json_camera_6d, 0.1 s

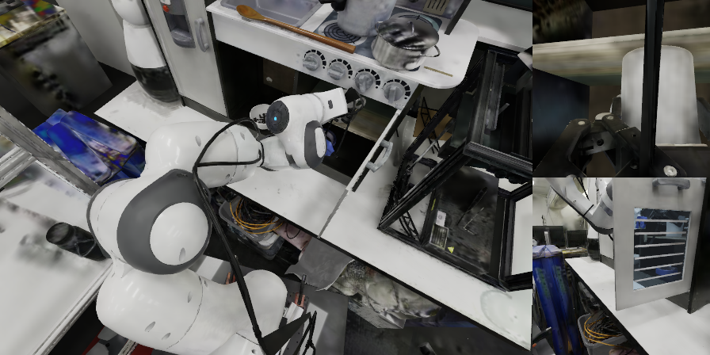R 245 -230 777, 65 -29 71, -69 -61 38, 68. Camera 857, 0 -51 -86
{"arm": {"position": [0.245, -0.230, 0.777], "rotation": [-0.320, 0.737, 0.596, -0.692, -0.611, 0.384], "gripper": 0.068}}

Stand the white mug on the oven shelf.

{"arm": {"position": [0.246, -0.235, 0.780], "rotation": [-0.316, 0.730, 0.606, -0.700, -0.611, 0.370], "gripper": 0.028}}
